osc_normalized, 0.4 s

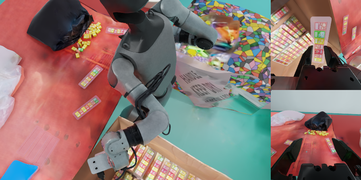R 163 -137 190, 93 17 -31, 17 -98 -3, 82. L -101 326 178, 27 -14 -95, 78 -55 30, 29. Camera -244 418 1047, 23 -35 -91, -84 -54 0

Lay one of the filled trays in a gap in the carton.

[0.000, 0.000, 0.000, 0.000, 0.000, 0.000, -1.00, -0.167, -0.038, -0.281, 0.060, 0.099, 0.253, 0.60]
